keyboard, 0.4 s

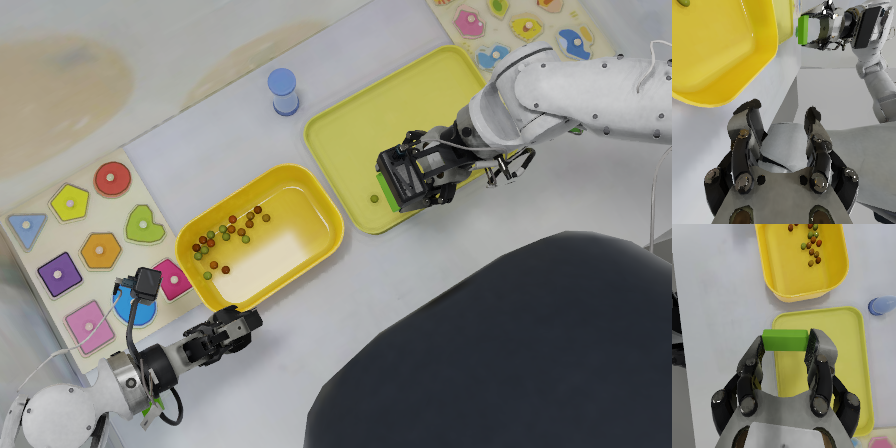R 82 917 225, -62 73 -29, -42 0 91, 58. L -116 893 41, 82 33 47, 35 -94 6, 54. Camera 1025, 0 98 19, 100 0 0

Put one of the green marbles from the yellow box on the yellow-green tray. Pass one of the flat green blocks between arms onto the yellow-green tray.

R> d15 f12 w34 i4 l8 x13 L> a17 f5 s10 k1 q2 j7
